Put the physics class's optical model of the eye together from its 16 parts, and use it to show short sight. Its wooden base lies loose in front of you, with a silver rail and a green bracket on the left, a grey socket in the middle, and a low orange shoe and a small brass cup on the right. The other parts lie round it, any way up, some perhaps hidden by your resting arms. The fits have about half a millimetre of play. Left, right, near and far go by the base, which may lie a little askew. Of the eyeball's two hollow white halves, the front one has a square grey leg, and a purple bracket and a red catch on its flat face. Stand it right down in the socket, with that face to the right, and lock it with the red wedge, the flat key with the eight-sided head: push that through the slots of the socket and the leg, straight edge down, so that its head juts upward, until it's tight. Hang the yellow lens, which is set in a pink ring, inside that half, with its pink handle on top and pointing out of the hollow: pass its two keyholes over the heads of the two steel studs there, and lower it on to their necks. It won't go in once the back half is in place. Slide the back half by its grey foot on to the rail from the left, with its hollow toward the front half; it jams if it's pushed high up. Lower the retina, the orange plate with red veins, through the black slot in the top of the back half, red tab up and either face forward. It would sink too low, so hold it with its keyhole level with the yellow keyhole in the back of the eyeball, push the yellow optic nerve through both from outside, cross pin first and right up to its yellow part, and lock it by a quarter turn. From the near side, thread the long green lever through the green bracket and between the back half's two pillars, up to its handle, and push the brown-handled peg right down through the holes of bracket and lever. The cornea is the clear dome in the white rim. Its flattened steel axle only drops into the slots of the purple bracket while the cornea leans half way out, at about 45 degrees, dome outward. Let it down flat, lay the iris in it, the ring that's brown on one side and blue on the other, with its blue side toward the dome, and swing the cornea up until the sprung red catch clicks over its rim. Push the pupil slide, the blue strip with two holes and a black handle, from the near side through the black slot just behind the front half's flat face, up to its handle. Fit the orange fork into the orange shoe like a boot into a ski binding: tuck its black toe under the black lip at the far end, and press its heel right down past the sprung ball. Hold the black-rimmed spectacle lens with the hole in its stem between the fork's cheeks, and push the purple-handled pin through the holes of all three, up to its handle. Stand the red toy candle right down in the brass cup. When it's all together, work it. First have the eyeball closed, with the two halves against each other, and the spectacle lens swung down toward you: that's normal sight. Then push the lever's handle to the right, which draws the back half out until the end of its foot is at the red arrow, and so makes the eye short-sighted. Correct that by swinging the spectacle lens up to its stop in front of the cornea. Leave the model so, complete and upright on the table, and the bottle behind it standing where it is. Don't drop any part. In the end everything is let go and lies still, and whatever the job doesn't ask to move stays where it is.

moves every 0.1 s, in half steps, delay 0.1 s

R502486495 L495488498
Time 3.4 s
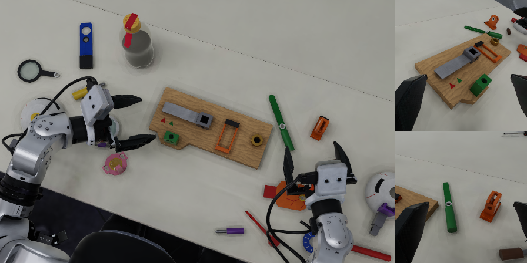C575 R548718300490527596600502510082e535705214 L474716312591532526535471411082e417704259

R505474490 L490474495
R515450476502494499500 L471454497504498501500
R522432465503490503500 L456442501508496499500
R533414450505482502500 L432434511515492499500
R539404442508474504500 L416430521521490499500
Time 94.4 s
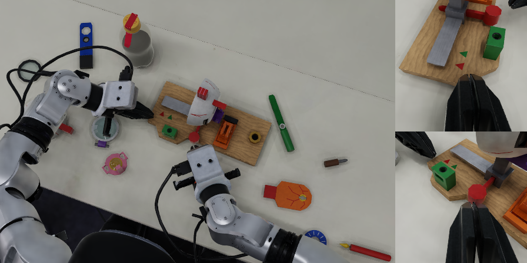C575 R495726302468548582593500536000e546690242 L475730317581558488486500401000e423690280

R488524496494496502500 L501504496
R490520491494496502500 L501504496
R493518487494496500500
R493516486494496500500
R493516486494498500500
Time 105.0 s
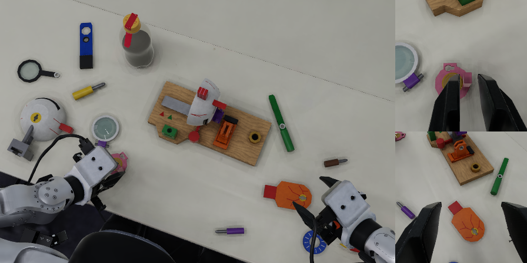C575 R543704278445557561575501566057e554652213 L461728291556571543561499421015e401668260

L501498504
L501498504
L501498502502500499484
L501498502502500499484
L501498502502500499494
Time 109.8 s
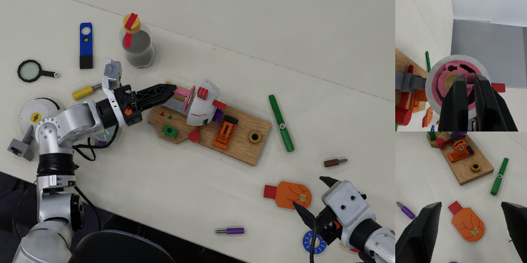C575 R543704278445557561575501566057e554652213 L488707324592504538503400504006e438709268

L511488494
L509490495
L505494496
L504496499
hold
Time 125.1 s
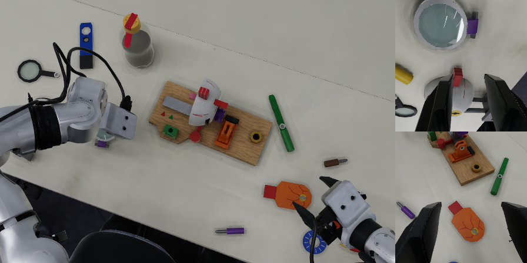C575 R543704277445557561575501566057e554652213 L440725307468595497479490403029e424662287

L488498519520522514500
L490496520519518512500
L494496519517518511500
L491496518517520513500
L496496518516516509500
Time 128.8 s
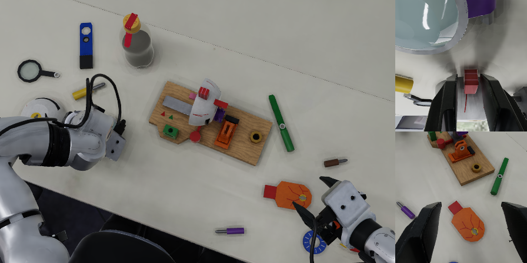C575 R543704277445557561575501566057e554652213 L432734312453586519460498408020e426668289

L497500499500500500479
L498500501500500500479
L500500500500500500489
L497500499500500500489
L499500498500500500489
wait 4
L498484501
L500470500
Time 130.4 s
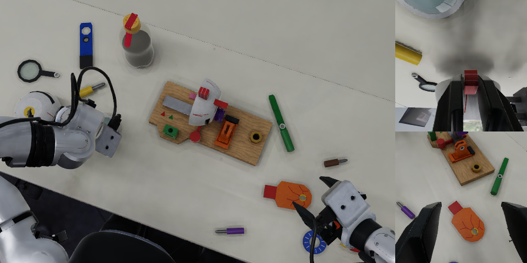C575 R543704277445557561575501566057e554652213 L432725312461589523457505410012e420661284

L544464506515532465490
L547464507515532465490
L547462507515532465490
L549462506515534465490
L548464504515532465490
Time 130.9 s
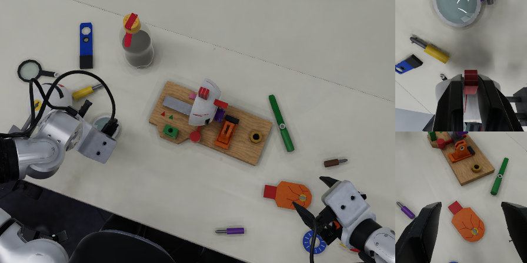C575 R543704277445557561575501566057e554652213 L439717313490592538445526421012e410657274

L548464504515532465490
L547462502515532465490
L547460502515532465490
L547460501515532465490
L545460501515532465490
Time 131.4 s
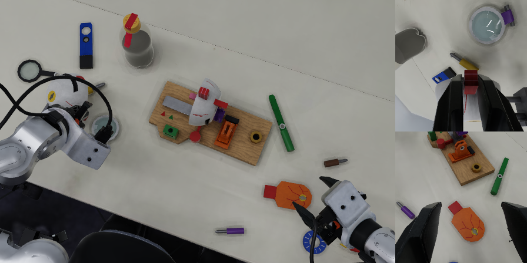C575 R543704277445557561575501566057e554652213 L447710313522586546440549437012e404656264

L541460502515530465490
L541468502515530465490
L541476502515530465490
L538490499513530466490
L534500501513528466490
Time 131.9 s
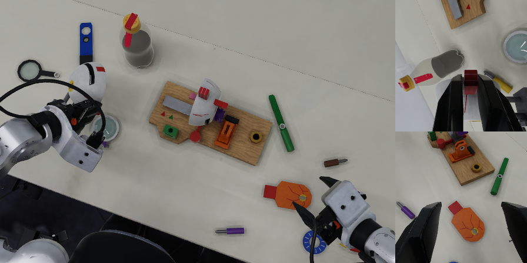C575 R543704277445557561575501566057e554652213 L455704314552571547445570455012e403656260

L534504499513528466490
L535504498513528466490
L535504498513528466490
L534502499513528466490
L532502499513528466490
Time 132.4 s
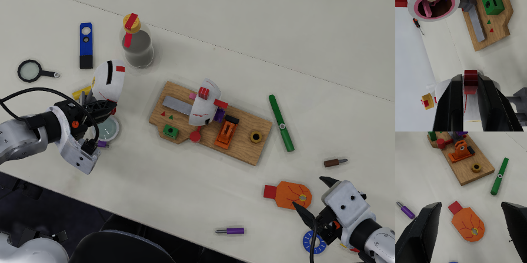C575 R543704277445557561575501566057e554652213 L463706314578548540459588475012e405658266

L530500500513526466490
L530500500513526464490
L528498501515524463490
L528498501515526465490
L526496501514524468490
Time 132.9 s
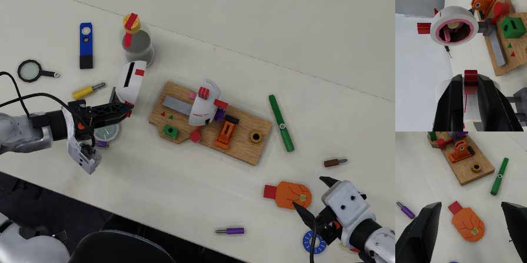C575 R543704277445557561575501566057e554652213 L469707313593526527477597488012e410662275

L517496505510516475490
L513494506509512478490
L513494506510510480490
L518496502509514478490
L512494504507508485490
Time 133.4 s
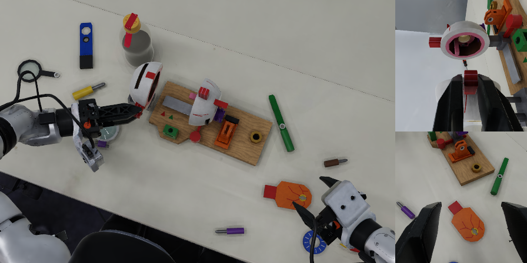C575 R543704277445557561575501566057e554652213 L473708313598509516491600496012e415669281

L508498504504506488490
L504502505503504490490
L505506502501504491490
L503500503502502493490e502516499
L501494504e496510495
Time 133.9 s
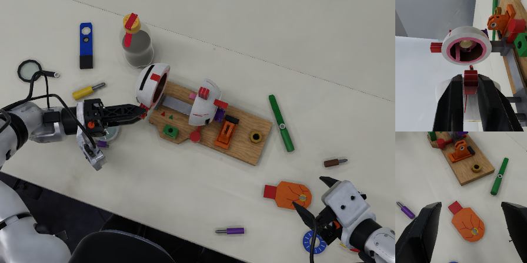C575 R543704277445557561575501566057e554652213 L474710313599504512496600498012e418672283

L503490503
L502490506
L499494504
L499494504
L501494502
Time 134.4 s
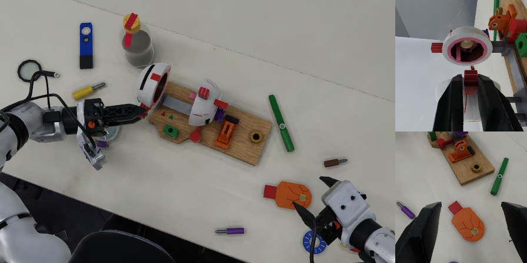C575 R543704277445557561575501566057e554652213 L474709314599502512498600499012e418673283

hold
hold
hold
hold
L497502503500496500490
L495502504501496497490
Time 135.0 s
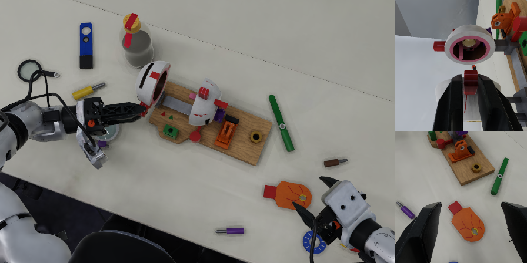C575 R543704277445557561575501566057e554652213 L474709314599502514498600499012e418674283

L495504504
L499508503
L502508499
L501506497
L501502497
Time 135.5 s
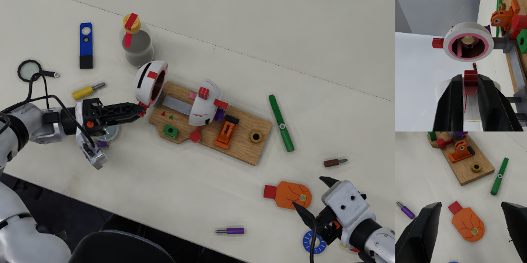C575 R543704277445557561575501566057e554652213 L473710314599500515500600498012e418675283

L501502497
L501502497
L503502497
L501502497
hold
L504502499503500501490
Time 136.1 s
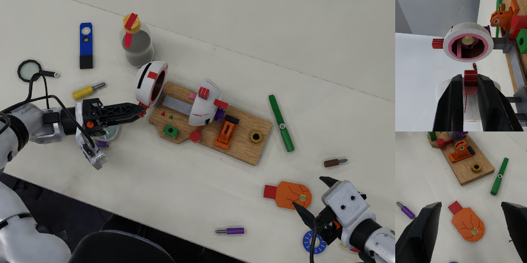C575 R543704277445557561575501566057e554652213 L473710314599500514500600499012e418675283

L504502501
L504502501
hold
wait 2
L504498499
L508498497
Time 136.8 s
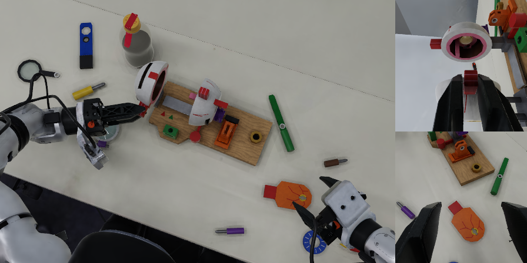C575 R543704277445557561575501566057e554652213 L474710314599501514499600500012e418675283

L506498498
L502498499
L502498499
L504498501
L504498501
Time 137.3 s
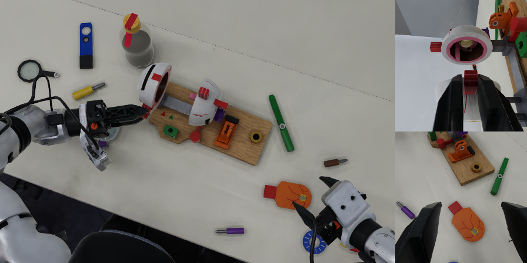C575 R543704277445557561575501566057e554652213 L475710314599501514499600500012e418675283

L506498500
L508498497
L509498497
L508498497
hold
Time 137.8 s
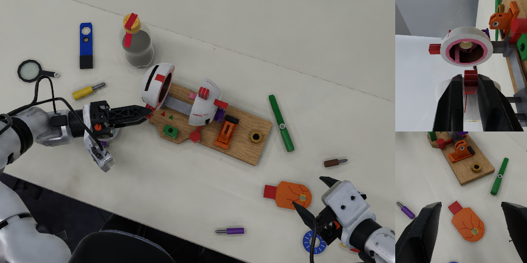C575 R543704277445557561575501566057e554652213 L477710313599501515499600501012e418675283

hold
hold
hold
L504498499
L508498497499500498490
L513498493
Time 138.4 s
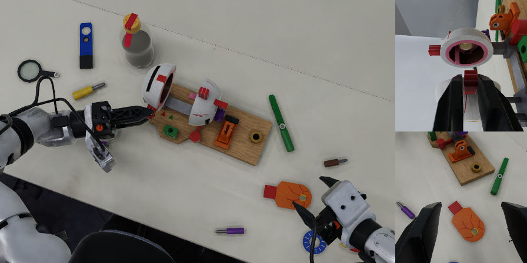C575 R543704277445557561575501566057e554652213 L478710313599501515499600501012e418675283

L514498493
L514498493
L513498493499502496490
L514496493
L513496493
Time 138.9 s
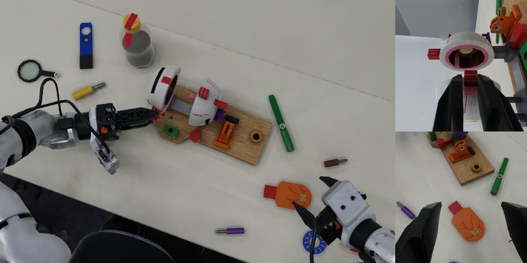C575 R543704277445557561575501566057e554652213 L480710312599501515499600501012e418675283

L507496495
L505498496
L505496496
L503496497
L503496497
L503498497
L503498497
L503498497
L501498497
hold
L501498497499502498514
L502498499500502500514
L500500500500500500511
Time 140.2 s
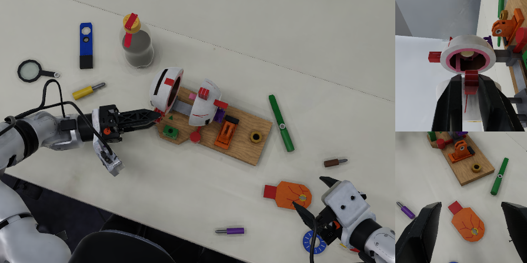C575 R543704277445557561575501566057e554652213 L481709311599497514503600500023e418675283

L497508503
L497508503
L497508503
L497504503
L483504500
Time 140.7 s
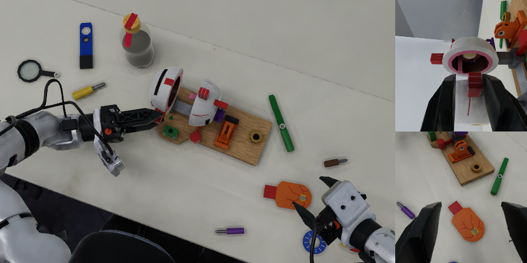C575 R543704277445557561575501566057e554652213 L481709311599499514501600500024e418675283

L470504498
L456504494499500503500
L451506494498500505500
L461514503495496515500
L475520513492494524500
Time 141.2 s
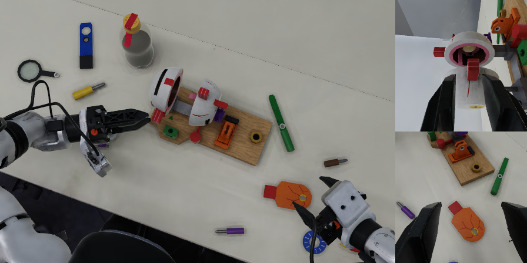C575 R543704277445557561575501566057e554652213 L473710311599504515496600499024e416672282

L486524522490490533493
L490524527489488536493
L493526528487486536488
L497526527485488537491
L495526527485486537490
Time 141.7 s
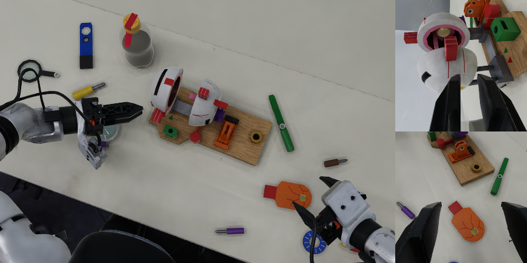C575 R543704277445557561575501566057e554652213 L471715317593529522472596492011e415669281

L492526526487486536495
L492526526487486536494
L494524530487486536500
L494524530487486536500
L497524529487486536500
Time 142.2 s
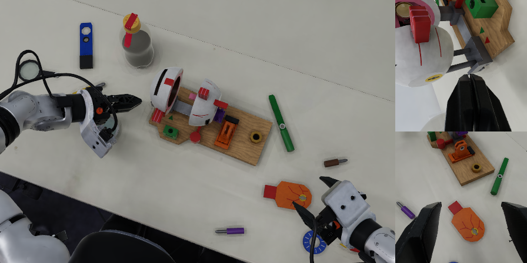C575 R543704277445557561575501566057e554652213 L470720322579556525447583481000e416666282

L500524525490488531500
L504522524492490524500
L503520520494492519500
L502508516497494510500
L504506511
